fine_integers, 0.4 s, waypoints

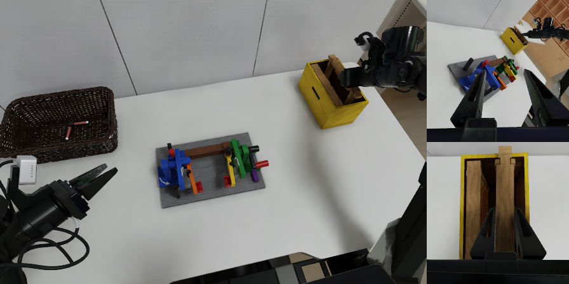R 490 -442 125, 70 3 -71, 1 -100 -3, 22. L 282 196 225, 58 -80 -16, -57 -55 61, 50. Camera 43 44 671, 49 -11 -86, -22 -98 0
48982,-44169,12464,-28798,5,-11797,2163,28243,19601,22470,18575,-2546,11050,4956

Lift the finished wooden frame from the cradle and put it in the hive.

48984,-44038,12009,-28753,-103,-11847,1018,28252,19600,22473,18567,-2558,11055,5020
